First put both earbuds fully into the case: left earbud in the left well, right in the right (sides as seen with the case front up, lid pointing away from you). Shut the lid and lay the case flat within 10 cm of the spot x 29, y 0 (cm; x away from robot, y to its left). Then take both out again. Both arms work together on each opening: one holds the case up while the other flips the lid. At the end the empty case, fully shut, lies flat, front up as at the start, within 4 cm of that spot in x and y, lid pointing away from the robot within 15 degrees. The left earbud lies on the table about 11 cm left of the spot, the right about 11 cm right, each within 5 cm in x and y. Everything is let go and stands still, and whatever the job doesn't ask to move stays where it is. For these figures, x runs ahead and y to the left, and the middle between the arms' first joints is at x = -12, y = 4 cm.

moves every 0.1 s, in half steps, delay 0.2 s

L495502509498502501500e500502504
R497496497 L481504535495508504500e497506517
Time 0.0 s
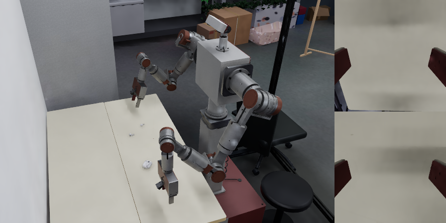C534 R444801719473596490463500593085e506788761 L500798512501600501466500594084e558776528

R497494497 L464506571491514509500e491510535
R497496499 L449506606488520512500e491516552
R497496499 L442500638489526518500e488516567
R497496499 L441490665490530526500e489518577
L445478685493530529500e491516583
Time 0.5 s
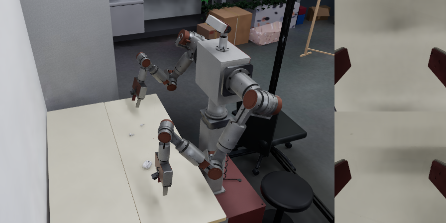C534 R444801719473596490463499593085e507788761 L492799529493600493475505597084e556778536

L453464697499530531500e490510586
L465450696503530536500e493508587
L479442683507526534500e499506580
L492442657509522529500e498502569
L500450621510518522500e499500551
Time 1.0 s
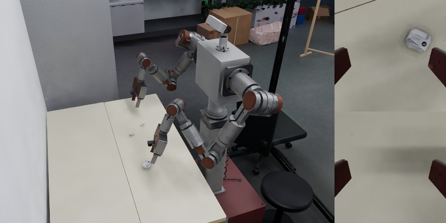C534 R444801719473596490463499593085e506788761 L479789576463593494498505600084e553781556

L502470573506512513500e501500530
L503490531502506505500e501500513
L502498510
L502500505
L502502505
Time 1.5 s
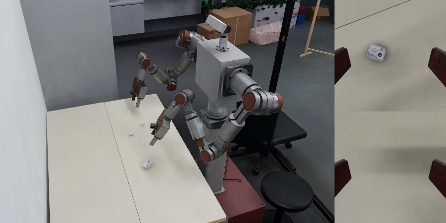C534 R444801719473596490463499593085e506788761 L478781597450587503507501600084e553781566

L501502506
L500502504
L501500502
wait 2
R500498491e497498497
R500490467496498500500e482496490
R501478438491498500500e463490482
R506466416490496498500e446482474
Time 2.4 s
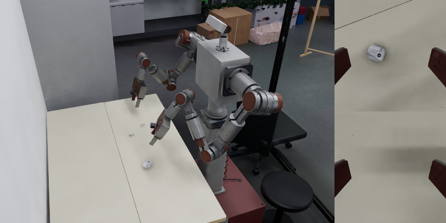C534 R444800717473596489463500593085e505788760 L478780597450587503507501600084e553781566

R511458403490494498500e432474467
R517454398493496499500e424466464
R524452402497496497500e418458460
R527454413e416452459
R526456427504498498500e419446462
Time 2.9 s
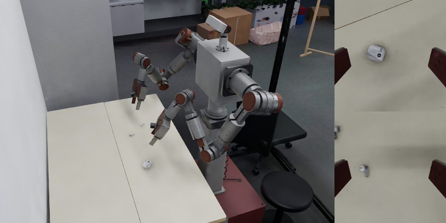C534 R447791694475595481462508592085e490782753 L478780597450587503507501600084e553781566

R525462445507500497500e423442465
R519466460509502500500e430440470
R515472476510502502500e441444476
R511480486510504502500e452452480
R507486492510504502500e465462485
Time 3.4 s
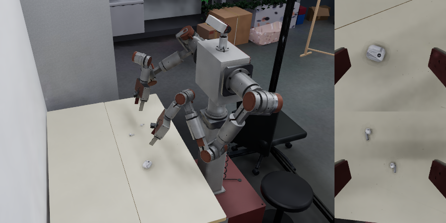C534 R454781679477596486463505593085e470768744 L478780597450587503507501600084e553781566

R503490497505502502500e478476490
R499496498e492490497
hold
hold
hold
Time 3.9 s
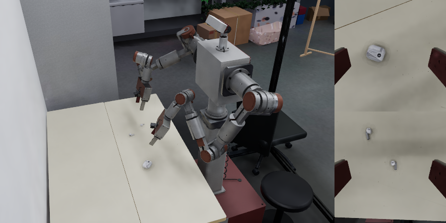C534 R455779677476597491465500594085e463761741 L478780597450587503507501600084e554781566

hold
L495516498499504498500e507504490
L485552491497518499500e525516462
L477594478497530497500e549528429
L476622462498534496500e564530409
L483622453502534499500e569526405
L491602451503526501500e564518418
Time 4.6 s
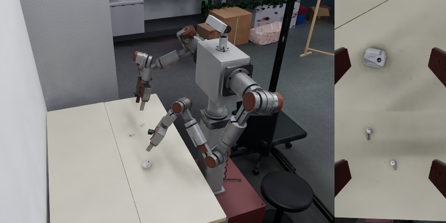C534 R455779677476597491465500594085e463761741 L474793595452587510524502597084e559784557

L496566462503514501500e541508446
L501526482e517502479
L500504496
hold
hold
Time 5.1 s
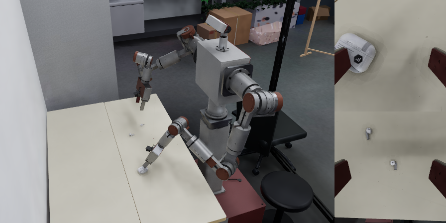C534 R455779677476597491465500594085e463761741 L472811586454587519540501592084e570788542

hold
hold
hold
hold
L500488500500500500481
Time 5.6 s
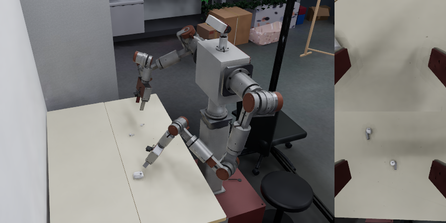C534 R455779677476597491465500594085e463761741 L472811586454587519540501592084e570788542

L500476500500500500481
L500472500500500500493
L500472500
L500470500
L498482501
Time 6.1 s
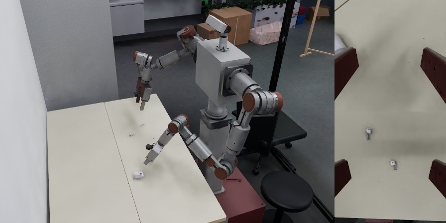C534 R455779677476597491465500594085e463761741 L473807586454587519540501592067e568787543

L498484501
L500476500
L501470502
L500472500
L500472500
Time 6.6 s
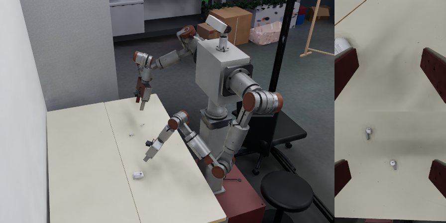C534 R455779677476597491465500594085e463761741 L472801586454587519540501592067e565785543

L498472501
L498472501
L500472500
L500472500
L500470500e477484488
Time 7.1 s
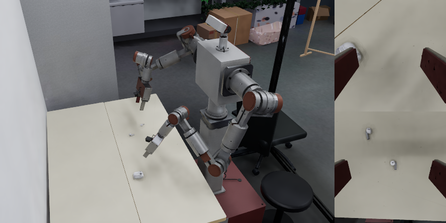C534 R455779677476597491465500594085e463761741 L472794586454587519540501592067e560783544

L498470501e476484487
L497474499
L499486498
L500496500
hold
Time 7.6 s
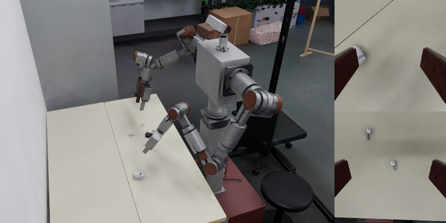C534 R455779677476597491465500594085e463761741 L472787586454587519540501592067e555780543

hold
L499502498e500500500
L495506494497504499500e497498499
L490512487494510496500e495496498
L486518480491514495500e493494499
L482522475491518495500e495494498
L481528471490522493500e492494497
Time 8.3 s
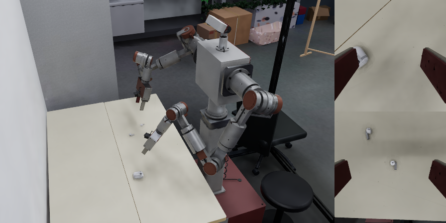C534 R455779677476597491465500594085e463761741 L471789584457588519544503590067e554779542

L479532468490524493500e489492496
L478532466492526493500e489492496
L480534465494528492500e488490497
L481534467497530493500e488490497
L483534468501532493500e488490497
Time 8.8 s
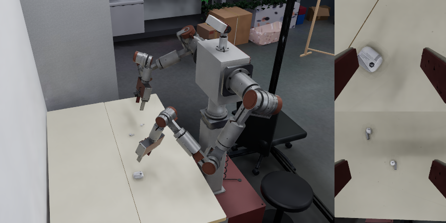C534 R455779677476597491465500594085e463761741 L466797576467592520564507576067e551777542

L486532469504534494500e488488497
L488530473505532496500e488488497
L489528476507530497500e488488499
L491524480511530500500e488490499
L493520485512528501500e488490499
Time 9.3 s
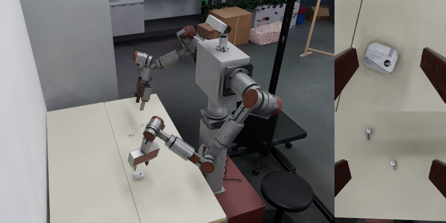C534 R455779677476597491465500594085e463761741 L462806568480593530585502552067e548775541

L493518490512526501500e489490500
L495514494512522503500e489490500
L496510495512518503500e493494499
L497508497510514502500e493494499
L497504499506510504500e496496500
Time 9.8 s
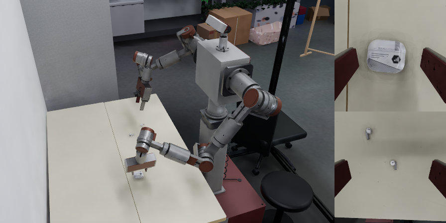C534 R455779677476597491465500594085e463761741 L461811565488589543596499529067e546772541

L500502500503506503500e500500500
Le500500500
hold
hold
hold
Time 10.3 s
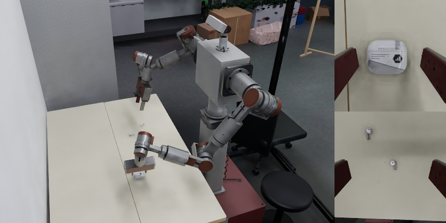C534 R455779677476597491465500594085e464761741 L461812565489587548597500523067e545771541

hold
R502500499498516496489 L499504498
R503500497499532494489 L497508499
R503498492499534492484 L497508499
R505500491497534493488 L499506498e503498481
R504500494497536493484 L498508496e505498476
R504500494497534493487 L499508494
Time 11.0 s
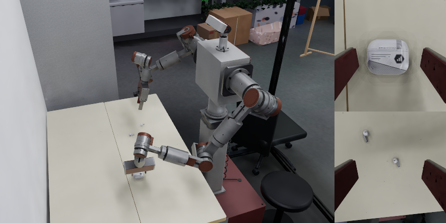C534 R456779676478598495486502599067e465762736 L460813565489587548597500522067e545771540

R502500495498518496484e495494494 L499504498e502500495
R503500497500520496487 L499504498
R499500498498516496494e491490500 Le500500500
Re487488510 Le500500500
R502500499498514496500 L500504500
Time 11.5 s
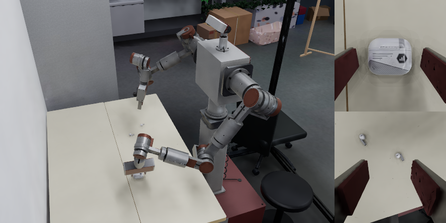C534 R457779675483598498511504599044e466762732 L460814565489587548597500522067e546771538

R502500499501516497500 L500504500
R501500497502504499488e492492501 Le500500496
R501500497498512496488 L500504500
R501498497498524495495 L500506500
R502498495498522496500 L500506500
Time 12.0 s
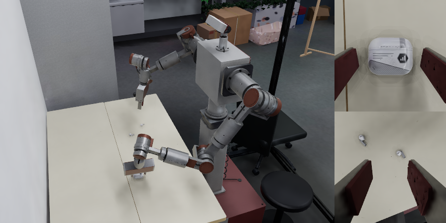C534 R457779675485599499521504598035e464761732 L460815565489587548597500522067e546771537

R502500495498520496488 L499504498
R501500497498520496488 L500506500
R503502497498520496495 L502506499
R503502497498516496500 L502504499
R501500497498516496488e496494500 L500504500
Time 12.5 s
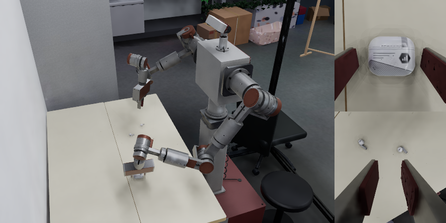C534 R457779674488599500540505591023e465761730 L460816565489587548597500523067e546771537

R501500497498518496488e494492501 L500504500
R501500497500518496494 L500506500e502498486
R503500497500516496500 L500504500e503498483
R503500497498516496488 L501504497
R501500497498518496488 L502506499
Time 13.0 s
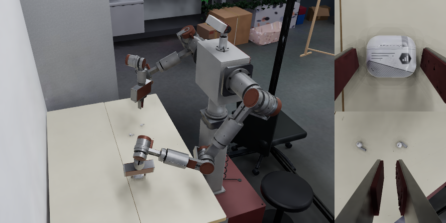C534 R457779673492600501555504583012e466761728 L460817565489587548598500522067e546771536

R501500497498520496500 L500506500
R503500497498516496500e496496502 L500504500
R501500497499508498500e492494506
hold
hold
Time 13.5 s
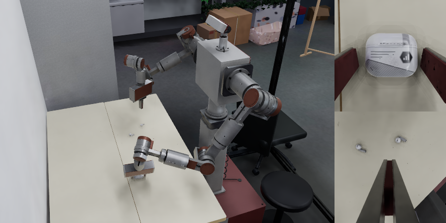C534 R458779672495600501568503574000e467762727 L460818565489587548597500523067e547771535

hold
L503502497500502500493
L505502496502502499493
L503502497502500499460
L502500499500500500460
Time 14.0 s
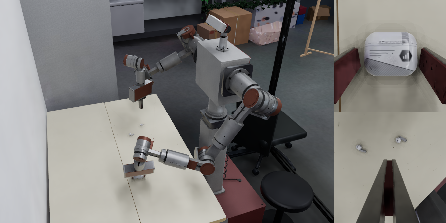C534 R458779672495600501568503573000e466761727 L460818565489587549598500522062e547771535

L502500499500500500460
L500500500500500500460
L500500500500500500460
L500488500505494502490
L500476500511490504490
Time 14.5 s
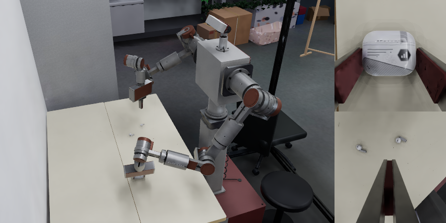C534 R458779672495600501568503573000e466761727 L460818564490587549598499522053e547771535

L500472500513488505490
L500484500508492503490
L500484500509492505490
L498476501514488507490
L500476500515486504490
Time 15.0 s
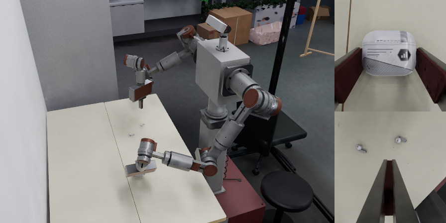C534 R458779672495600501568503573000e466761727 L460813564483582555596501529053e550774535

L500474500515486504490
L501472502516486506490
L501476502514486507490
L498474501514486507490
L500472500516486506490e526514504
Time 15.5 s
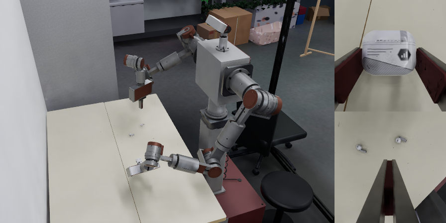C534 R458779672495600501568503573000e466761727 L460807564471573562591501541053e556778537

L500474500515486504490e525514502
L500488500508492503490
hold
hold
hold
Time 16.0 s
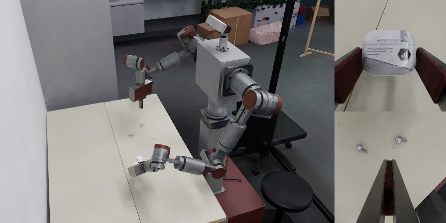C534 R458779672495600501568503573000e466761727 L460801565462565566586500550053e561781539

hold
L498502510e499500498
L493506534497498497490e504502498
L488510567492496497490e505504498
L490512599493498499490e508506499
L498514626496500500490e511508500
L511510646e512510501
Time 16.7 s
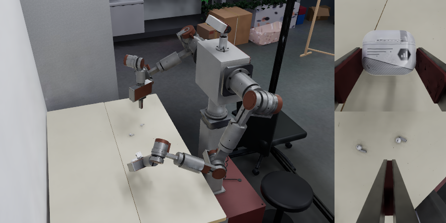C534 R458779672495600501568503573000e466761727 L458802575461567564585500552053e562782539

L526504655502502504490e512510503
L537500646506504504490e513510505
L540498618507504501490e511508504
L528498573504504500490e506504504
L512500527e503502501
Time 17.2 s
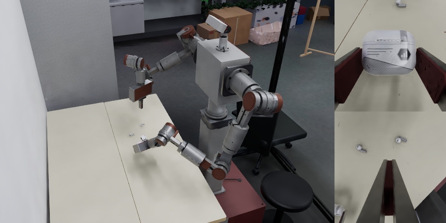C534 R458779672495600501568503573000e466761727 L463803612461565565586500552053e564784539

L502500505
hold
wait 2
R500504485499502498500e502500490
R500512443496508495500e508498464
R504524393494516492500e518496433
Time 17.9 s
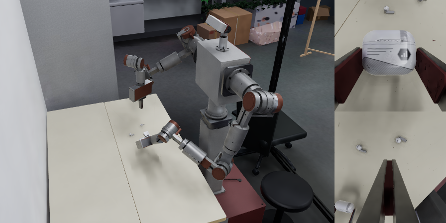C534 R458779672495600501568503573000e467761725 L465803618462564566586499550053e565785539

R510534357493522490500e528490406
R519544342497524493500e538486395
R526552348500524496500e544484394
R529550366501520497500e546482407
R528542397503516501500e539484425
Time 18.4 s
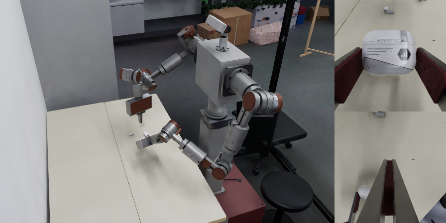C534 R460788640502600497581500559000e472759708 L465803618462564566586499550053e565785539

R519526441503510501500e525488454
R509508476e511494482
R502500495
hold
hold
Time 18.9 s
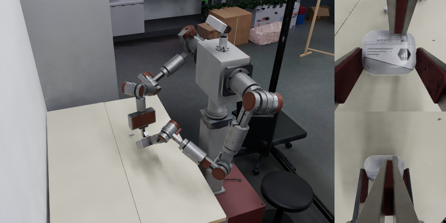C534 R464796622502600499587499550000e479756693 L465803618462564566586499550053e565785539

hold
R498508490506498504500
R496514482512500508500
R498508486507500506500
R500510491506498504500
R502518495509500505500
R500512500503500503500
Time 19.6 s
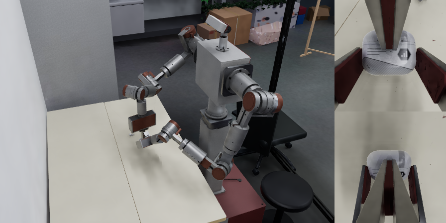C534 R464798620498600504587499550000e481754690 L465803618462564566586499550053e565785539

R496506506497500499500
R492502512489500494500e503526525
R491502515482500489500e501536537
R492506517476500485500
R492506517473500484500
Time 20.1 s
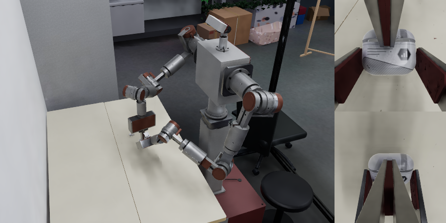C534 R463799620499600501586500551000e481756692 L465804617462565566586500551053e565785539

R490510518476502487500
R490514518481502487500
R494514516490500493500
R493516514
R495516509
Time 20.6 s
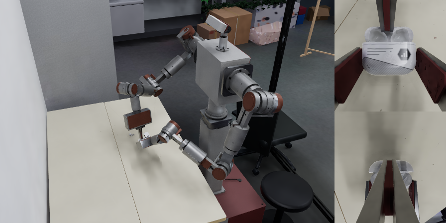C534 R460801624511597481587500550000e481765704 L465804617462565566586500551053e565785539

R496516506
R499512503
R500510500
R499494503505500502514
R499478503510500507510
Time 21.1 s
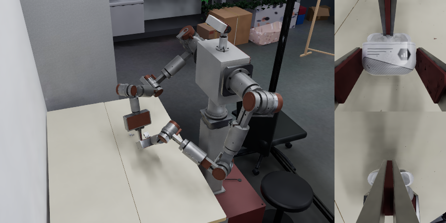C534 R460804626511597480587500550000e481767706 L465804617462565566586500551053e565785539

R498470501512500508500
R500480500509500505500
R498480501510500507521
R497476503516500510521
R498470501518498511508
